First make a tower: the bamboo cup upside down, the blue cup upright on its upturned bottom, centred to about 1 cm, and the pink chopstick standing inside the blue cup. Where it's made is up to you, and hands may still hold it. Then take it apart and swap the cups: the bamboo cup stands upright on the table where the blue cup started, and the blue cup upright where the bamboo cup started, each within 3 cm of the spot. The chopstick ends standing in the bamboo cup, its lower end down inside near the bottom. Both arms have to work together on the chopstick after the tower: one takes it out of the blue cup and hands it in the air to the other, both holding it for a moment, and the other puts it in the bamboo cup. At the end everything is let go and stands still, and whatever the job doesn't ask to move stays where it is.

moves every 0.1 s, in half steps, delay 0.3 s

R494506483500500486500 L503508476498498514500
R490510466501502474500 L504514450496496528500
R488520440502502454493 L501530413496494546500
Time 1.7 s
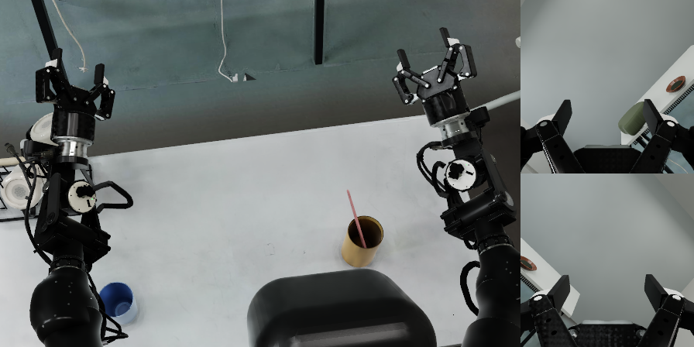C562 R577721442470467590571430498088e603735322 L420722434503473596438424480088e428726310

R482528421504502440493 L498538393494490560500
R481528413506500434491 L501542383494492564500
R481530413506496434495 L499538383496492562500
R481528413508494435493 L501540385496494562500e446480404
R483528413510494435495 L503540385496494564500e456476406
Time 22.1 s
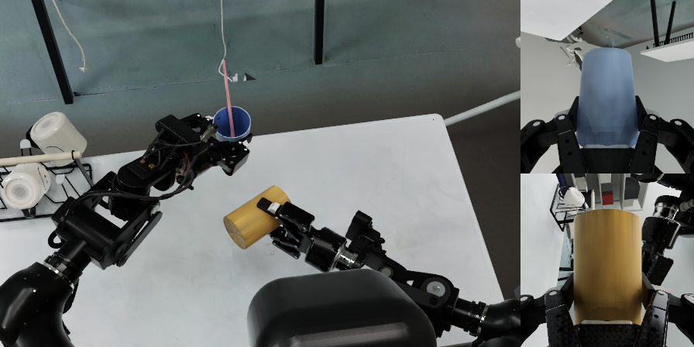C562 R500758368415498553503400501071e609744308 L493747405558542570577501436065e420714308

R502534484550490454490 L521604495498496498490
R502534484550488454490 L519598496
R502534484550486456490 L517590496
R502530486550484458490 L510576499
R502532486550484458490 L506566501
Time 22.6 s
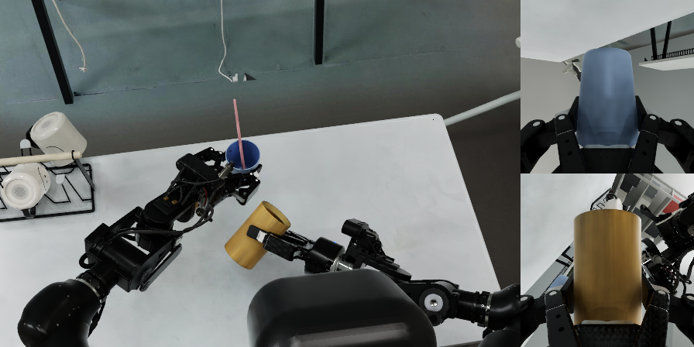C562 R499765363413511548467415460071e611738312 L497772404556542572579501438065e426726308

R500532484552480458490 L501542504
R500532484550478458490 L502524502
R500536486549478462490 L501506504
R500538486547478466490 L501498504
R501558492527486477490
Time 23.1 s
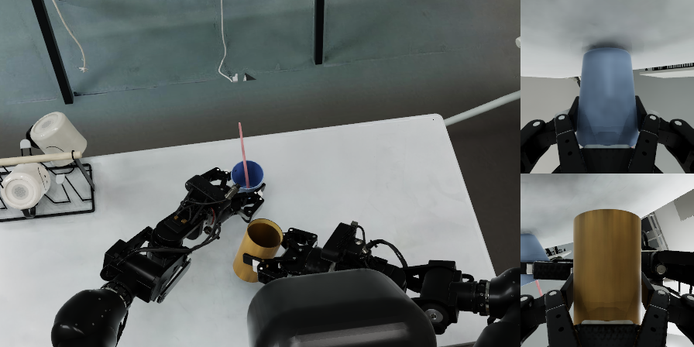C562 R498774357413526541452467419071e610732318 L499792403555543571579500439065e435735308

R502570498511496489490
R504562499
R502544496
R502520500
R504510501
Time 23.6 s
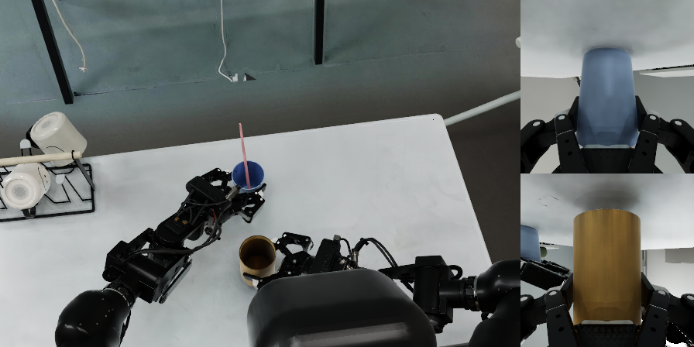C562 R497786355414534538460501408071e606732321 L499793403556542572579500439065e436736308

R504506501
R506506501
R504504501
R504504501
R504506501
R504506501
R506504501
R506504501
R506504501
R504506501
R504506501
R504504501
R504504501
R504504501
R504504501500500500517 L498498500500498500523
R506504501500500500517 L498498498500498500523
R506504501500500500514 L498500498500500500519
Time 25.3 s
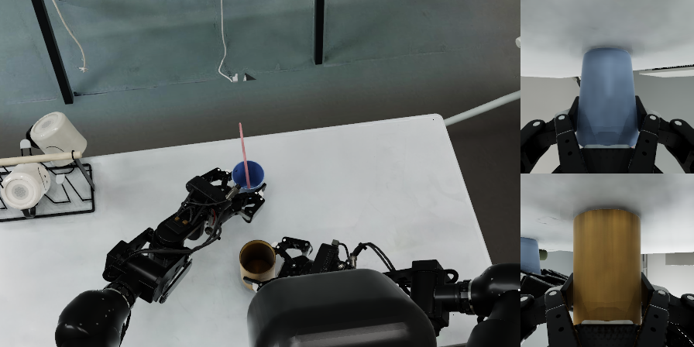C562 R497789355414534538459501409071e605734321 L499793404556542572579500439065e436736308

R506504501 L498504498
R519492494 L488488484
R534478486 L480470471
R554460491498504500500 L465452457
R567448497496506499500 L458440448500500498500
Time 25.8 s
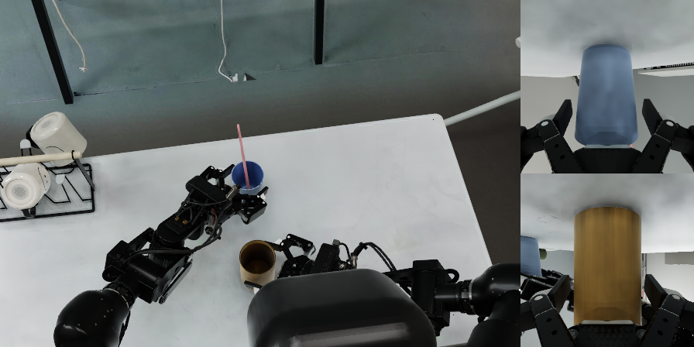C562 R498789354414533538460500408087e606733320 L499791403555542572580500439087e434735307

R568448535494512501492 L465426443499502492494
R562454566492518503492 L473418442498502488494
R549460591491522505487 L481412441496502485489
R536466595491522505492 L486412440496504483492
R513476604491522505488 L488412440496504483488
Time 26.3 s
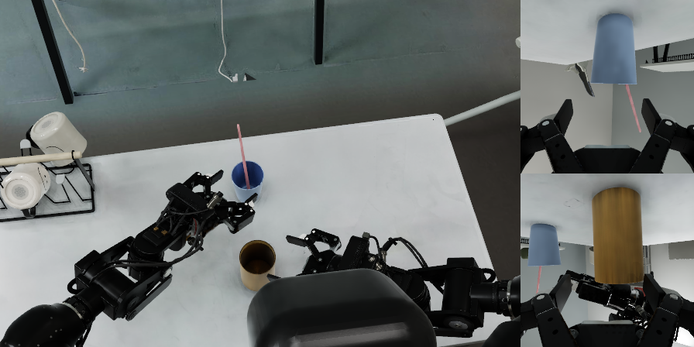C562 R509779354415534539457496410085e616724317 L493778393557540572579497439085e419730300

R492484606491522505492 L488414440494504483492
R467492599493518507489 L487412442494504485488
R456498595493516507493 L488412440494506485492
R450504592493516505491 L490412440496506485489
R448504592493514505494 L489414442494506485492
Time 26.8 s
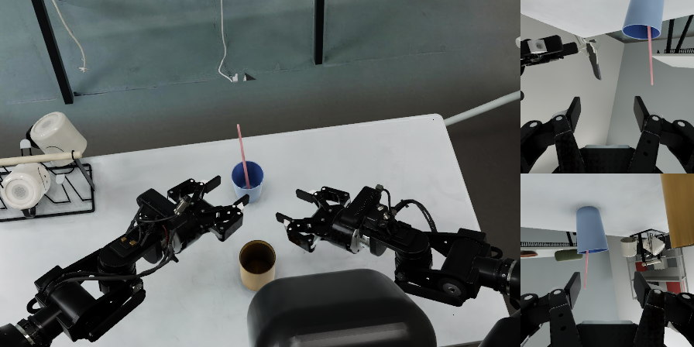C562 R515771378422535552441486421066e615720319 L491754378565533568575483436068e406720290

R458504573495512505493 L490432452496504487492
R469502556498510504500 L490448464497502492495
R484504528 L495476479
R495502509 L497496494
R502504502
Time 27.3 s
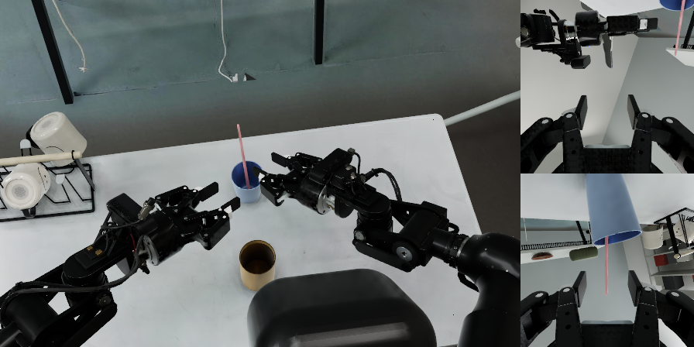C562 R504771401428534560432479430053e599726329 L490732365573525564568469434053e399709278

R504504502
R504502501
hold
hold
hold
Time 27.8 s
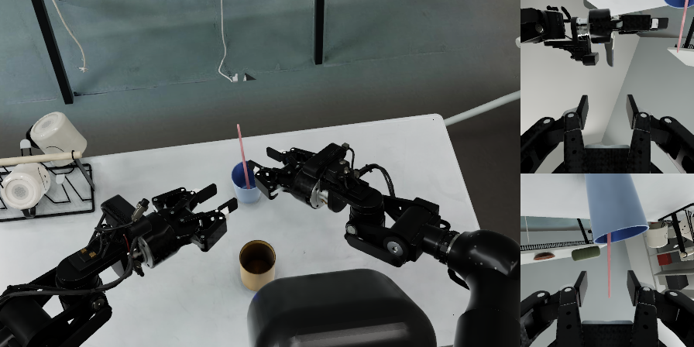C562 R502771405429534562430478432051e594727330 L489728362574525563568467434051e398706276

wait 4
R487506510
R473512519
R462514525
R458516527
R460516527
R461514523502498498500
R476506513502498498460
R487500504500498500460
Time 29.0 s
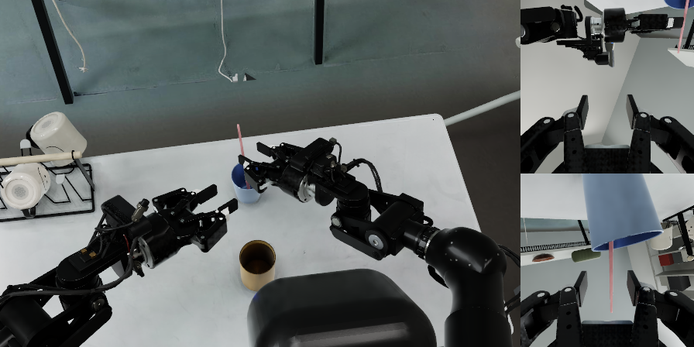C562 R495775410429534562430477432051e586729332 L489729362574525563568467434051e398706276

R496498501500500500462
R498498502500500500481
hold
hold
hold
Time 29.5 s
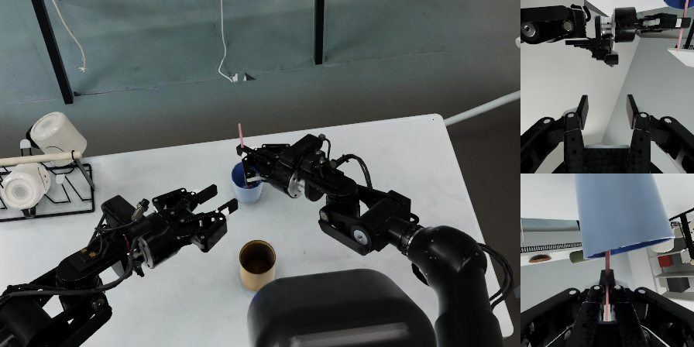C562 R492776412429534562430478432005e580730333 L489729362574525563568467434051e398706276

R498478504
R497456508
R496428512
R498414514
R498406516
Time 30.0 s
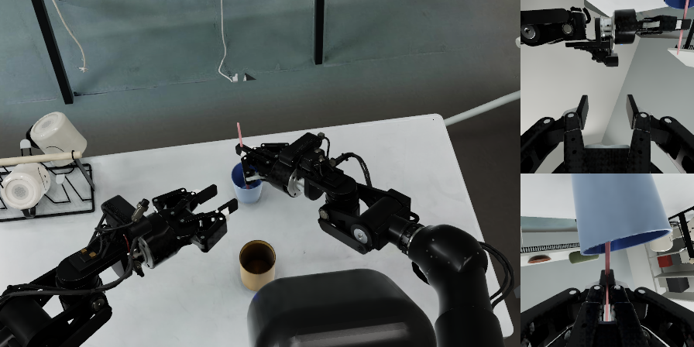C562 R491775412429535561431478432005e580730333 L489729362574525563568467434051e398706276

R498406518
R499406508
R500406500502498502496
R505434458503494506496
R514462423503490508496
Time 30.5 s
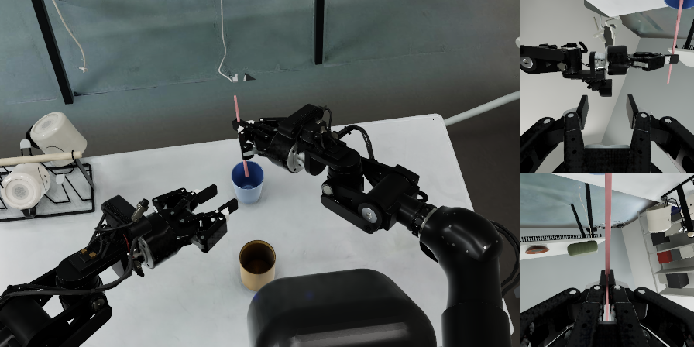C562 R490754415429535561431478432005e584719336 L489729362574525563568467434051e398706276

R519492400499486508496
R523500402499488508496
R521506398499488508496
R521506398499488510496
R521506398497488510496
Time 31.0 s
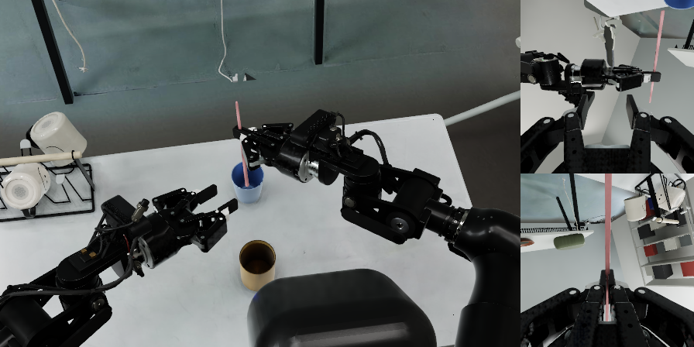C562 R492741399422529555438474426005e596715333 L489729362574525563568467434051e398706276

R523506400497490508496
R518506420497492506496
R514506439498492504496
R508504471
R503502490
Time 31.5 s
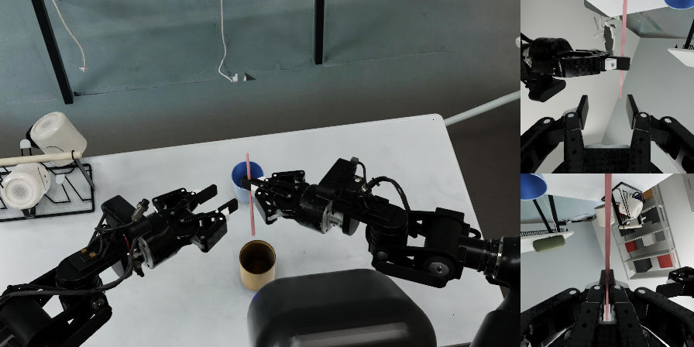C562 R495741376415523547448469420005e609717326 L489729362574525563568467434051e398706276

hold
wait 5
L514502514
L528504530502500502500
L546506538
L553508539
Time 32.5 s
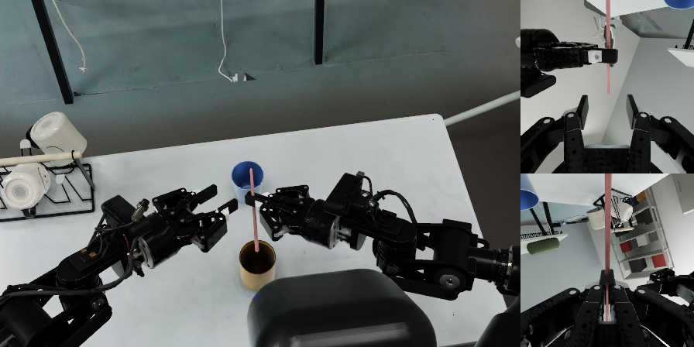C562 R497742368413522543451467419005e613717323 L489729362574525563568467434051e398706276

L552508535
L548506532
L530502518500502498460
L515498506500502498460
L504496502500502500461
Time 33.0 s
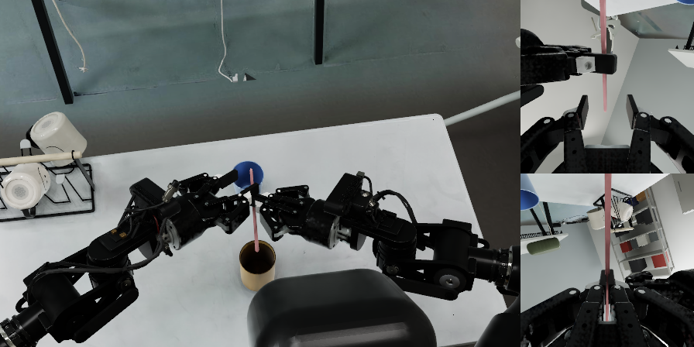C562 R497742368413522544451467419005e613717323 L498732371573526563568468434051e403713288

L504496501502502500480
L502496500502500500495
hold
hold
hold
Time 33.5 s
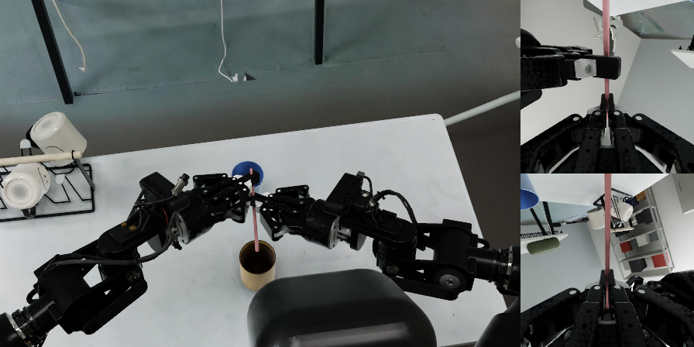C562 R497742368413522544451467419005e613717323 L501733373574526562567468433004e405715292

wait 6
R502500500500500500540
R502500498500500500540
R524494489500500500540
R543488479500500500521
R565502494505504493518
R577520510510508487512
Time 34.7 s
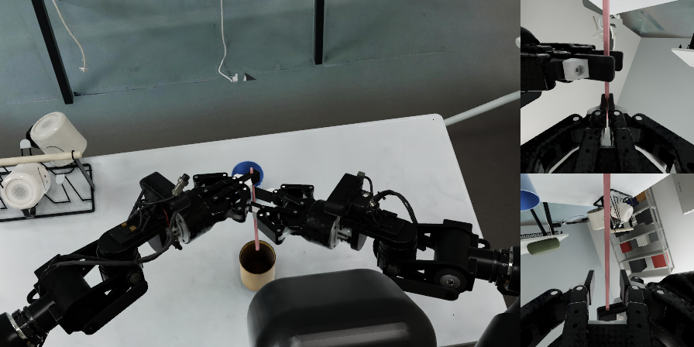C562 R498742367413522543451467419040e614717322 L502732374574525563568468434004e406715292

R555550545513510477516 L501522496
R525570574514510472510 L499542492
R507576584514508472514 L498562488496500498496
R500576581512506473509 L497566490
R491582571509506479510 L499572490
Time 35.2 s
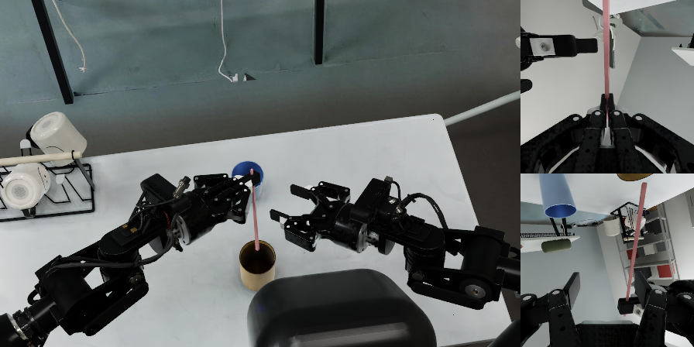C562 R511749371418530549444480419070e620713316 L502734373574525563567469433004e406716291

R480586564508504483506 L502570488
R466594546504502488505 L500570486
R457596535 L500568488
R459580521 L499564490
R468564514 L501558490
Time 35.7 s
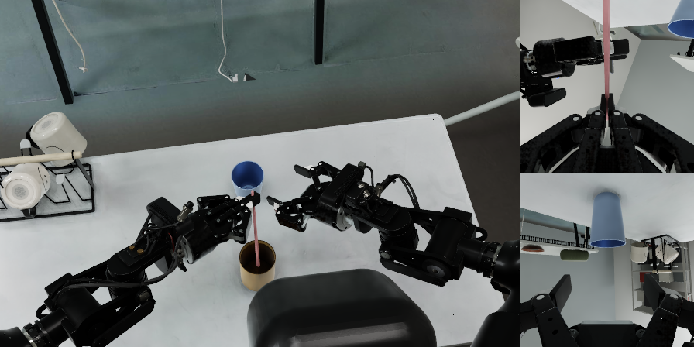C562 R511768389428541556438498422085e610720324 L502748371574525563567468433004e406722289

R481532506 L501536492498498500540
R492510499 L501516496498498500540
R496498501 L498504500500500500540
R498498502 L498504500500500500527
L498504500498500500514
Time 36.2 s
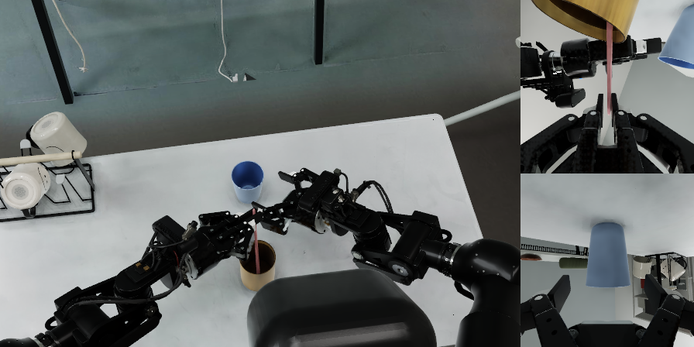C562 R504786394429543556438499422087e597730328 L502762368574525563567468434012e408728288

L498504500498500500506
hold
hold
hold
hold
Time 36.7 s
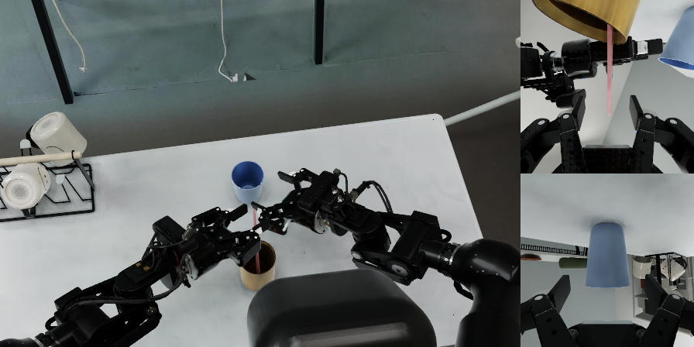C562 R504786394429542556438499422087e597730328 L502762368574525562567467434058e408728288

L482496486500500500505
L465490471500500500505
L450494451505502507512
L444500434508504515510
L460516432513508524513
L477526441517510526509
L491540448517510526511
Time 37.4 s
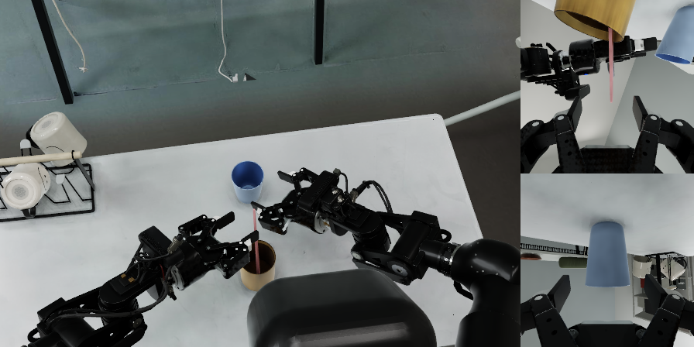C562 R503785394429542556438499422087e597730328 L496760361574525562567471431068e404724282

L496552453517512526507
L504576470510508517506
L507596489505504509500
L510586497
L512566500
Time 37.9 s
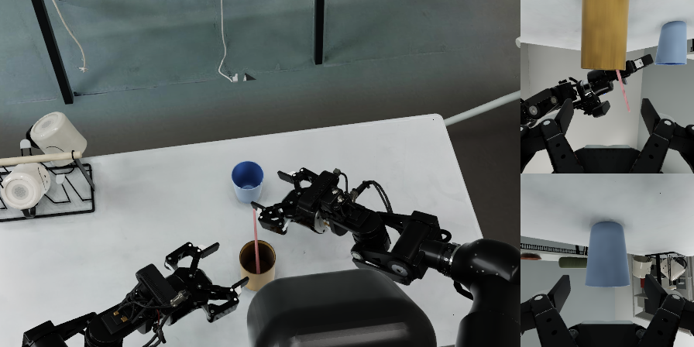C562 R503785394429542556438499422087e597730328 L492770348574533559563498422085e400720275

L508532501
L504510499
hold
hold
hold
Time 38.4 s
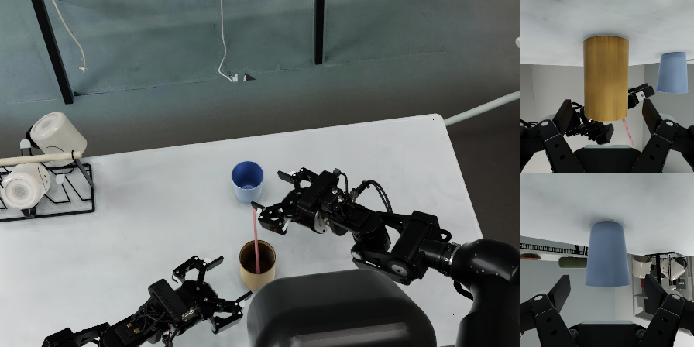C562 R503785394429542556438499422087e596730328 L493785347574534558562500422086e404729277

R487506510 L515506510
R473514521 L527514522
R462520527 L540516531
R458524529 L544516534
R460522527 L544514532
R462520525 L541512529
R476512515500500500460 L526506517500500500464
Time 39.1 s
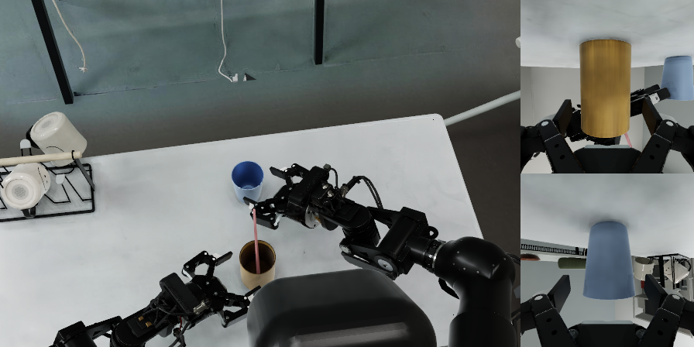C562 R498789399429542556438500422087e590732330 L498788351574534559562500422086e408733280

R489506505500500500460 L513502508500500500464e508496519
R498502500500500500470 L502500502500500500474e500492514
R500502498500500498481 L500500502500500500481
R500502498500500498481 L498500502500500500481
R502502498500500500481 L498500502500500500481
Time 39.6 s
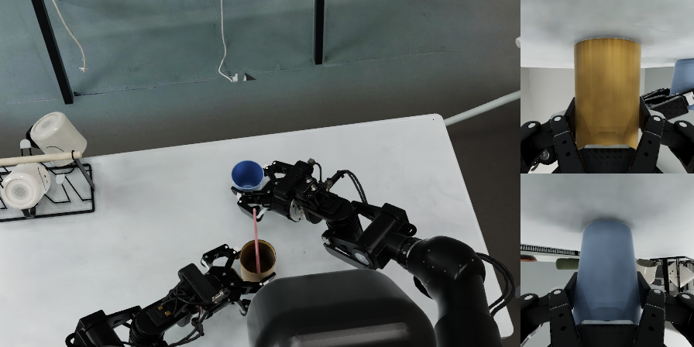C562 R492792403429542556438500422066e580735331 L505790356574534558562500422070e413737286

hold
hold
hold
R502478498 L498480500
R504456499 L496458499
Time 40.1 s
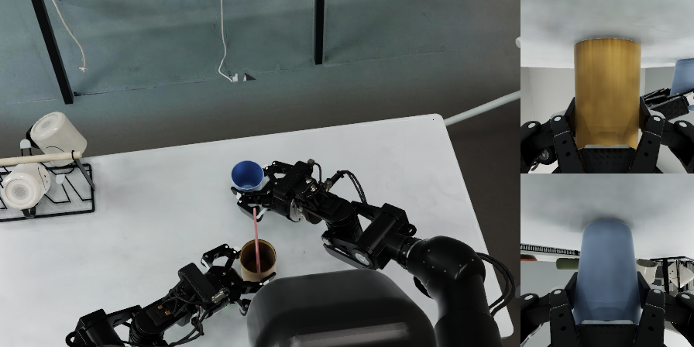C562 R492792403429542556438500422065e580735331 L505790356574534558562499422070e413736286

R528440487500504500490 L474440497502494500490
R556442473500506500490 L451440492502486500490
R584466456500508500490 L419466484502480502490
R601490450500512500490 L398490475500476502490
R608506441500512498490 L387504471498472502490
R608506441500512498490 L389504470500472502490
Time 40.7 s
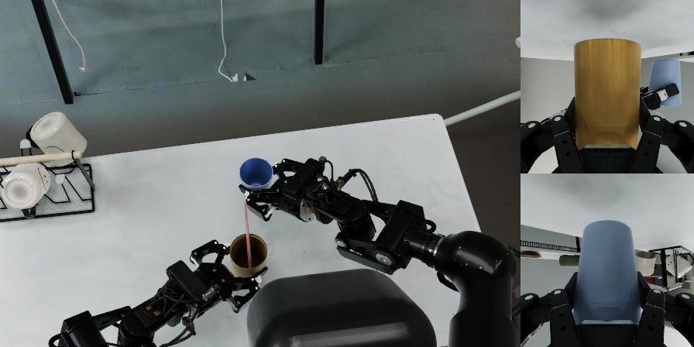C562 R499781398430542558436500423065e593729330 L499780355570533563567500426070e407729282

R608504441498512500490 L389506468500474502490
R608504441498512500490 L389506468498474502490
R608506441498512498490 L389506470498472502490
R608508441498512498490 L391504470498472500490
R606512443498512498490 L389504468498472502490
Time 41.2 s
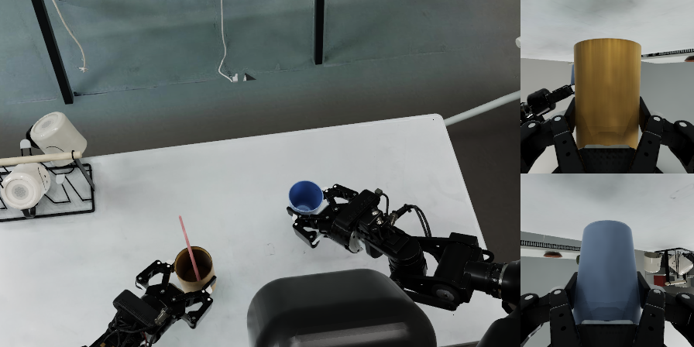C562 R524780384436541565429500430065e615723318 L472779348554533578582500443070e399719267

R604518445498512498490 L389506468498472502490
R567542466498508498490 L399516471498476502490
R533566482 L405526472498478502490
R509558493 L444544483498486502490e505526476
R501540494 L479560491e511554477
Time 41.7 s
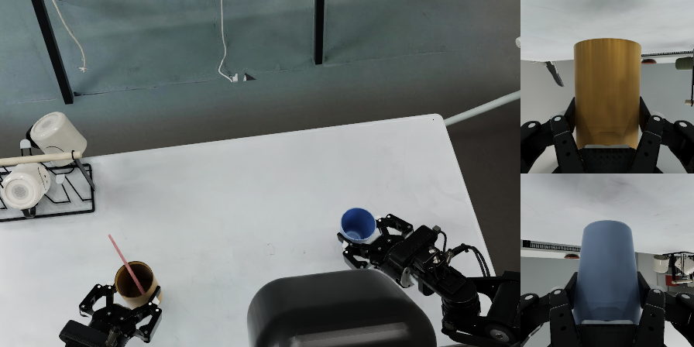C562 R549782371442541571423500437065e628716304 L445779342534533588593500464070e396710258

R498518498 L501556490
R498508498 L503538492
L504514499
L504504499
L502502498
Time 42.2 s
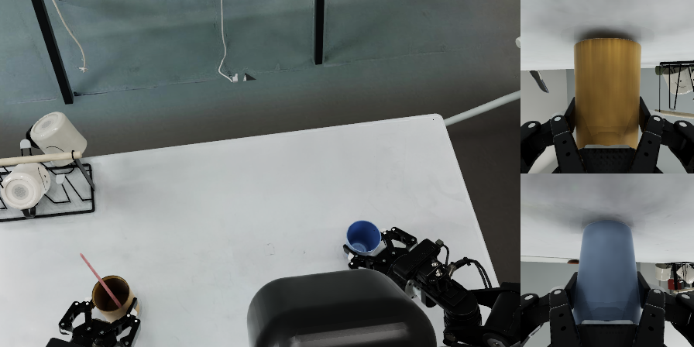C562 R551792369443542571422500437065e627720303 L434789339526534590596501472070e397715254

L502502498
L502502498
L502502498
L502502498
L502502498
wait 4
R502500498500502500523 L501502496500500500517
R502500498500502500523 L501502496500500500517
R500498498500500500518 L498500498500500500514
R498494502 L498496502e501502490
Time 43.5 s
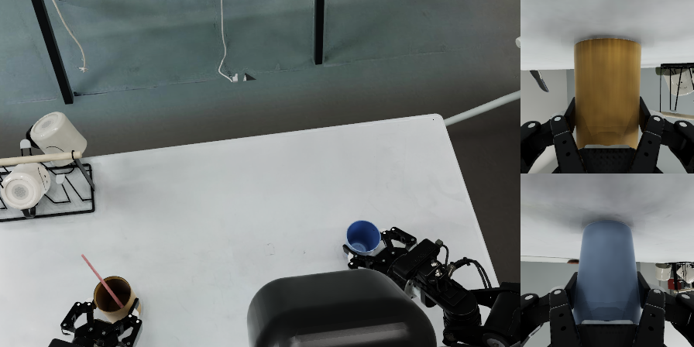C562 R551792369443542571422500437067e627720303 L435790339526534590596500472071e398716254

R510480487 L492486483e499486480
R523468475 L489478460
R540456459 L479466441
R547448448 L475458430
R544454453 L478474423
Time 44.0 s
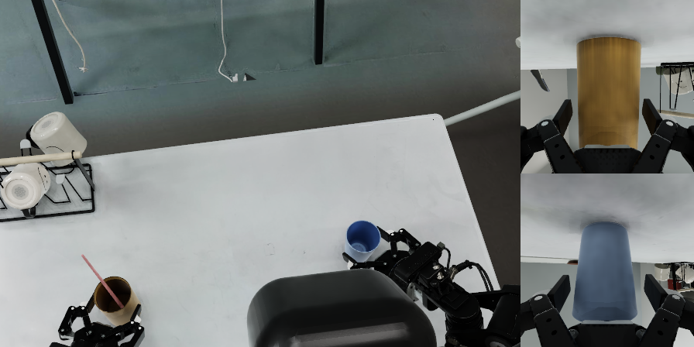C562 R552791368443542571422500437087e628719303 L435790337526533591596500472086e398716252

R537462462 L482490423492498499500
R521478480 L492498453494498499500
R509490495 L497508475494498499500
R500494502
R498494502 L498496504
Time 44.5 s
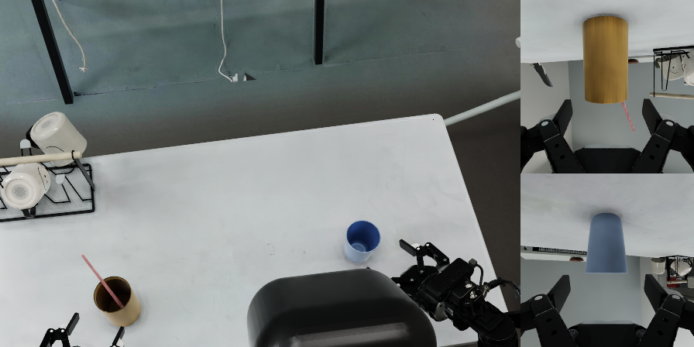C562 R561781356444542571422500438087e633706294 L430780323527533591596501472086e401706236

R498494502 L500496502
R500494502 L500496502
R500494502 L499496504
R499494504 L499496504
R499494504 L499496504
R500494502 L499496504
R499494504 L499496504
R499494504 L499496504
R499494504 L498496502
R499494504
R499494504
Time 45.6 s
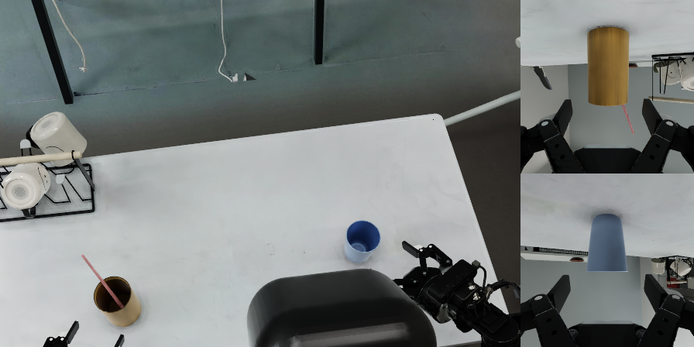C562 R562781355444543571422500438087e633704293 L430781321526534590596500472086e401705234

R500496502
hold
hold
hold
hold
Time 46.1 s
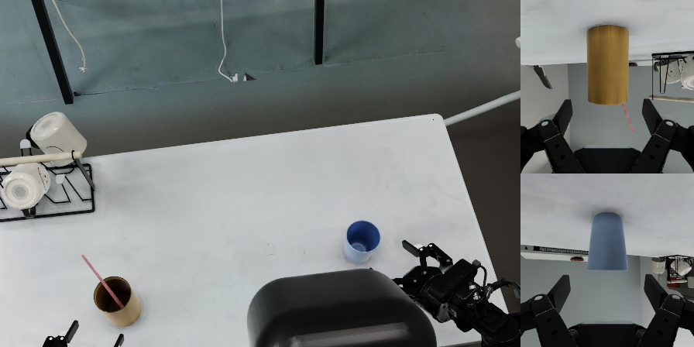C562 R562780356444542571422500438087e633704293 L430780321526534590596500472086e401705234

hold
hold
hold
hold
hold
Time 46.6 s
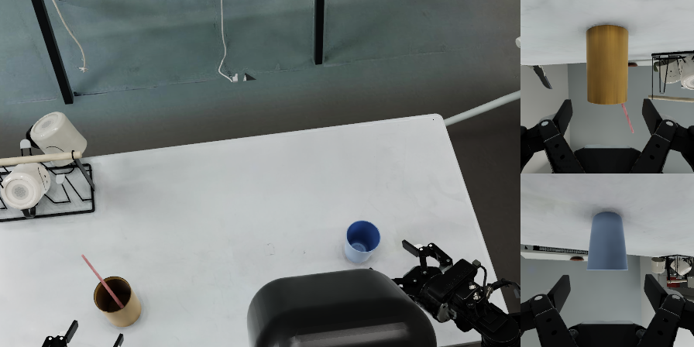C562 R562780356443542571422500438087e633704293 L430780321526534590596500472086e401705234

hold
hold
hold
hold
hold
